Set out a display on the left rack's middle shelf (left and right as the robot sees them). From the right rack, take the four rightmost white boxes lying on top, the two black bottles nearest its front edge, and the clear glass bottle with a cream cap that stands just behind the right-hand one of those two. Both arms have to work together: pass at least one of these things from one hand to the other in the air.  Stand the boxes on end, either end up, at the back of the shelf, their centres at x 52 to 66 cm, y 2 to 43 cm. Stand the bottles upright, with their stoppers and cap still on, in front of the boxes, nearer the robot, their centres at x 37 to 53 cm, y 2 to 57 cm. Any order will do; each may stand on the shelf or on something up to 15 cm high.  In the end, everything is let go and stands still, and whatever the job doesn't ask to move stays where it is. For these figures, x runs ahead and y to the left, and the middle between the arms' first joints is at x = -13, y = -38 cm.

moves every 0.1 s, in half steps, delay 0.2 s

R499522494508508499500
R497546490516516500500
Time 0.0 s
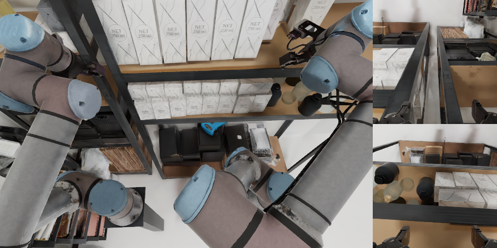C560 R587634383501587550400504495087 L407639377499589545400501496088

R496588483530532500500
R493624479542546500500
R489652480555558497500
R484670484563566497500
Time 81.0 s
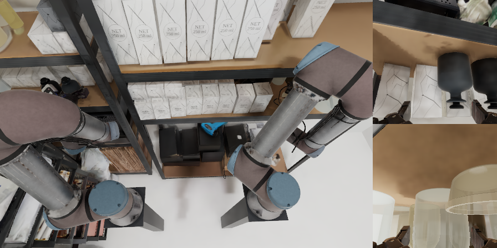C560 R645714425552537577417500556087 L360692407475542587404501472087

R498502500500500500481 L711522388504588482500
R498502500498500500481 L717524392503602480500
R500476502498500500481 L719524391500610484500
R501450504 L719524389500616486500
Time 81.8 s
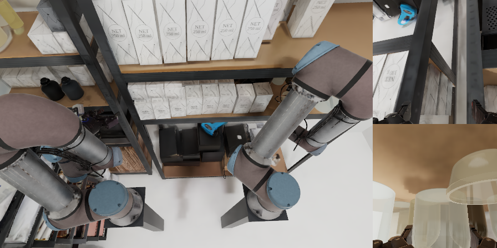C560 R645710425552538577417500556079 L411698381544541580410513542087

R454458480500436500490 L722518411502606500500
R437462471502416500490 L726520428504596503500
R413466446502402500490 L729522449508582503500
R392470421504396501490 L733524465510574503500
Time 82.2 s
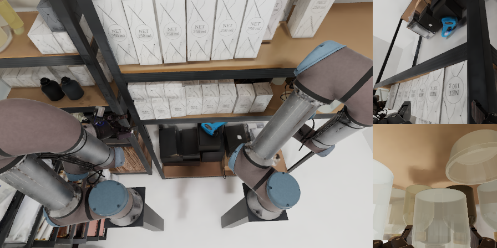C560 R642703425540539583410500543079 L437701368575542550440513579087

R383482393504410501490 L733524481512564504500
R380490374506426501490 L735526492512558504500
R392498376508448501490 L734526500514550504500
R403506384508464501490 L731526506514546502500
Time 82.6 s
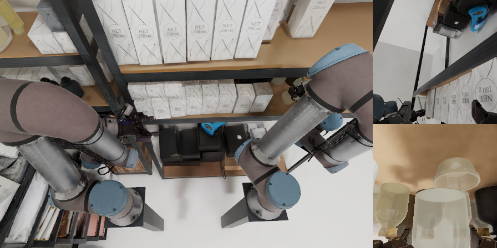C560 R631701417503540591400500504079 L464704364587542525468510594087

R414512403506474501490 L712522511514538502500
R424514419504478501490 L692520512512532502500
R429516432502480500490 L652516513510524501500
R432514440502480500490 L618512510508518501500
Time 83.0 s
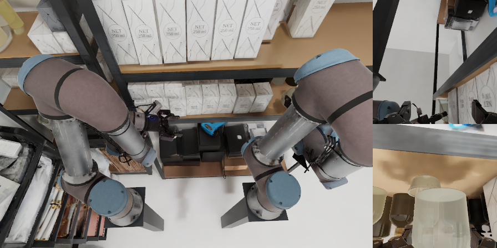C560 R619702402486538591401500485079 L491707365590542510487504599087

R429514444502478500490 L580508507504512501500
R427514446502478502490 L552506505502508500500
R413516446502472502490 L532504504
R401518442500466500490 L518502502
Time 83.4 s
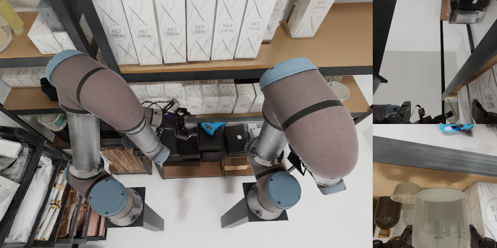C560 R611704395478538590403500476079 L506708366590543504495501600087

R369522438500454500490 L510502501
R340524434500442500490 L504502501
R309526435502430500490 L502500500
R287528436502420500490
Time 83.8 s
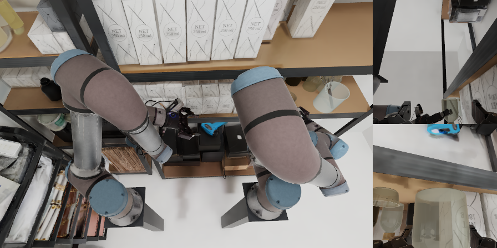C560 R599706388466538586407500463079 L509708366590543503497500600087

R272522440502414500490
R268518442502412500490
R268510442500414502490
R268502442500416502490
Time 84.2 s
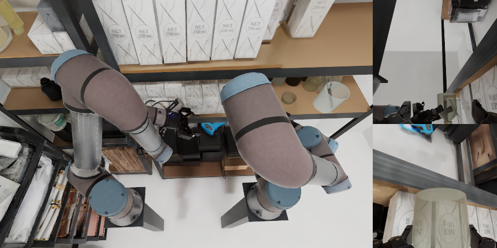C560 R575710381441538572423500437079 L509709366590543503497500600087

R276494443500420500490
R283488446500426500490
R309486452500436500490
R332484457500444500490
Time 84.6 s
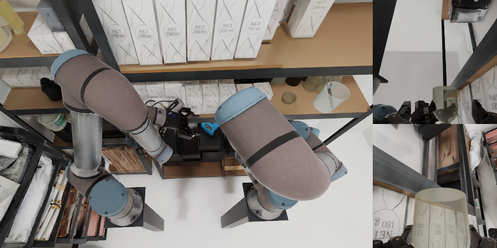C560 R547710374420537547449500414079 L510709366590543503497501600087

R369484466500456500490
R401486474500468500490
R434490483500478500490
R457492490500486500490
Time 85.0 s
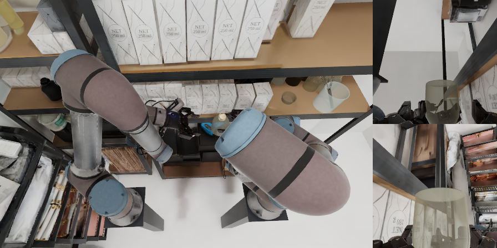C560 R526709369411538527471500404079 L510708366590543503497500600087

R475496494500492500490
R486496498
R492498499
hold
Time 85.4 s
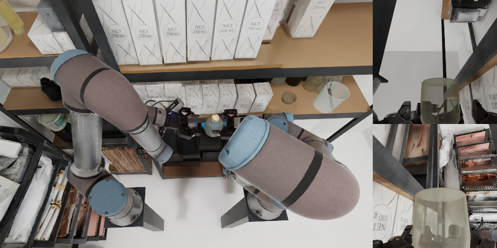C560 R520708367410538520478500402079 L510708366590543503497500600087

hold
hold
hold
hold
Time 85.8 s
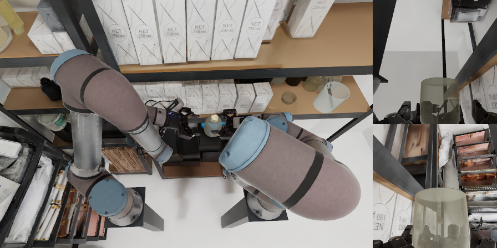C560 R519708367409538520479500402079 L510708366590543503497500600087

L522516501
L546530502
L566540503
L580546503
L580542503
L574538502
L559528500
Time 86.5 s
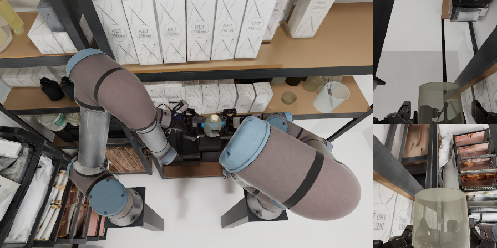C560 R519708367409538520479500402079 L516712367590543503497500600087

L542520500
L528514500500500500473
L518508500500500500473
L510504499500500500473
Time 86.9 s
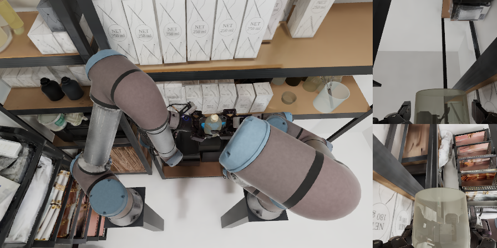C560 R519708367409538520479500402079 L523716367590543503497500600087

L504502499
R502500500500500500514 L502500498500500500483
R502500500500500500509 L502500498500500500482
R502500500500500500509 L502500498500500500483
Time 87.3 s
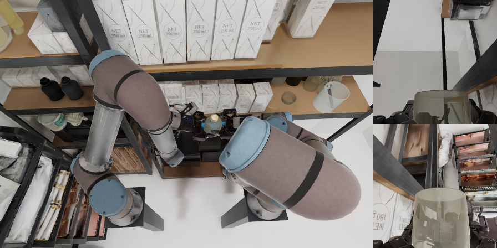C560 R519708367409538519479500402079 L524717367590543503496500600078

R502500500500500500509
R521492497500500500505
R537484493
R564472487
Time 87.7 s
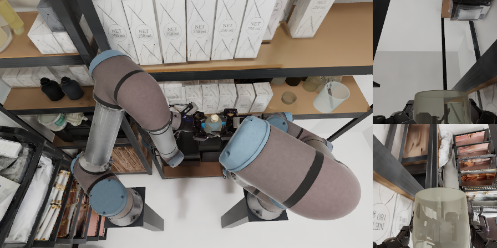C560 R520708367409538520479500402087 L525717367590543503496500600078

R585464481
R581466481 L470500498500498500490
R571470483 L440498496500494500490
R550478487 L386494494500488500490
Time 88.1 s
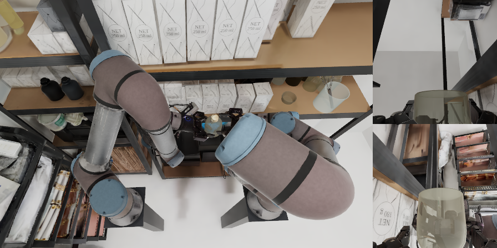C560 R526705366409538520479500402087 L525717367590543503496500600078

R534484490 L342490492500484498490
R519490495 L301486491500478498490
R510494497 L275484489500474498490
R506498499 L263482488500470500490
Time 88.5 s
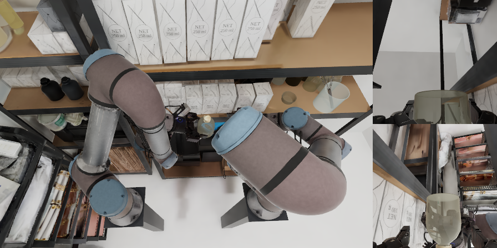C560 R533702364409537520479500402087 L513717366590543507492500600078

L257482489500466500490
L257482491502462500490
L257482491502460500490
L256484495500456500490
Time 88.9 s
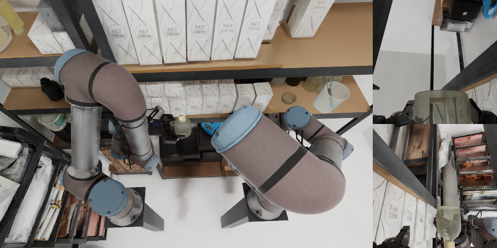C560 R534702364409538520479500402087 L486715365589543517481501598078

L256484497500452500490
L257484505500446498490
L257484509500438498490
L257482523500424498490
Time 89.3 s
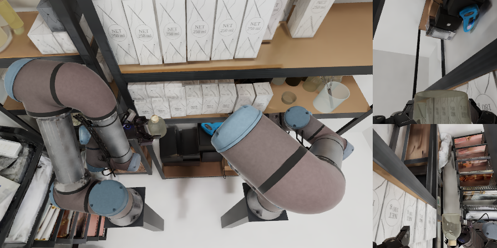C560 R534702364409538519479500402087 L456713365584543533464500593078

L255482533500412500490
L258484554500398500490
L260484572500390500490
L267486593502394500490
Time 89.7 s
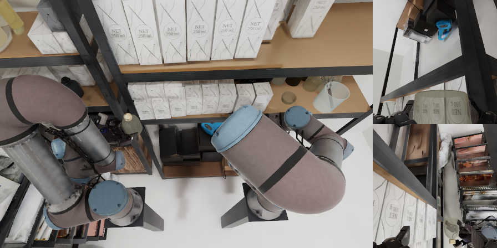C560 R534702364409538519479500402087 L428711368571543556438500579078

L273488608502400498490
L285488626502414498490
L293492639502428498490
L309496655502440500490
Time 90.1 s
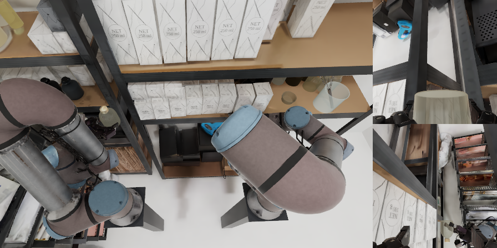C560 R534702364409538520479500402087 L400710379541543581411500545078

L322500667500448500490
L359510670500456500490
L394518671500462500490
L445528652500470500490
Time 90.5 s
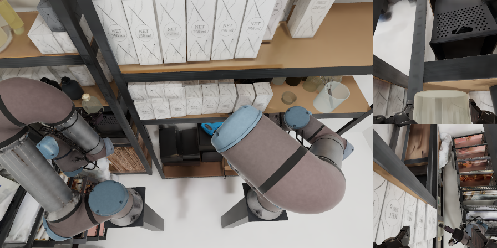C560 R534702364409538520479500402087 L377710397518542589402500520078

L483534635500476500490
L503538597500484500490
L509536568500488500490
L506532541500494500490
